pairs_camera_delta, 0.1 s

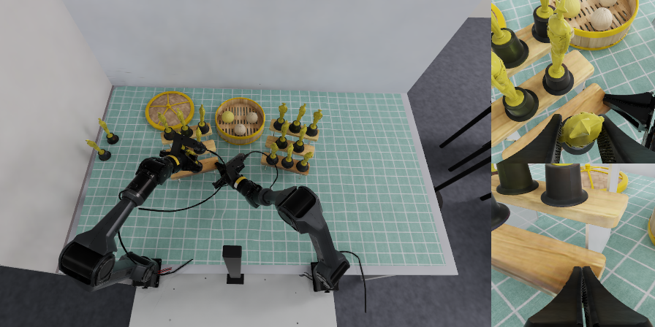R -109 8 1065, -64 -51 57, 75 -58 32, 0. L -190 -25 926, 25 -22 94, 92 36 -16, 28. Camera 1022, 2 -46 -89

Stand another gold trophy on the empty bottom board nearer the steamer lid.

R: position x=+5 y=+19 z=+22 rotation rx=-3.2 ry=+2.5 rz=-1.9 | L: position x=+30 y=-1 z=+18 rotation rx=+0.4 ry=+1.7 rz=+3.1 grip=-7
